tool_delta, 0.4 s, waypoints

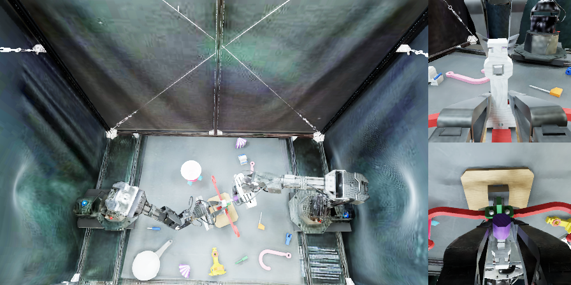R 112 1095 248, -25 96 -13, 36 -3 -93, 19. L 57 1133 225, 92 12 37, 37 1 -93, 18. Camera 1240, 1 90 44, 100 -1 0

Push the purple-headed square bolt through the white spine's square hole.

R493500502500501500481 L500500500500500501489
